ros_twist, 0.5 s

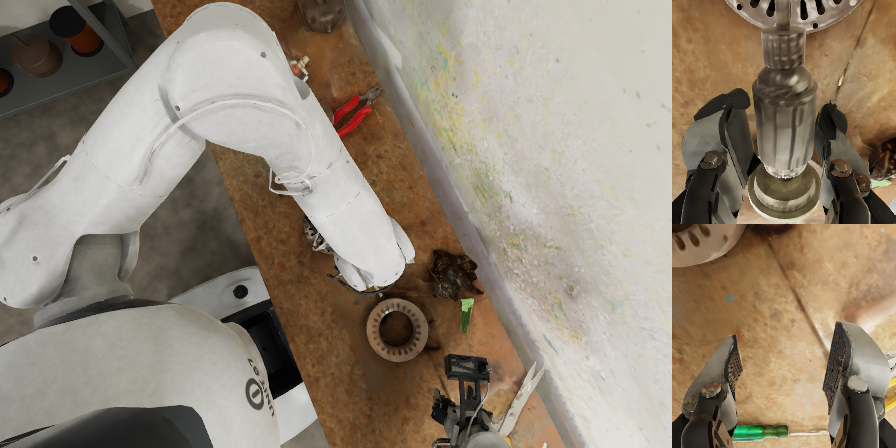R 380 -212 114, 14 25 -96, 86 -52 -1, 58. L 333 113 108, -1 11 -99, 99 16 1, 39. Camera 259 57 909, 8 17 -98, 90 -44 0

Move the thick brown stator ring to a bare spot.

right_twist: {linear: {x: 0.000, y: 0.001, z: -0.001}, angular: {x: 0.00, y: 0.00, z: 0.00}}
right_gripper: {position: 0.058}
left_twist: {linear: {x: 0.001, y: -0.010, z: -0.070}, angular: {x: -0.01, y: 0.01, z: -0.07}}
left_gripper: {position: 0.000}
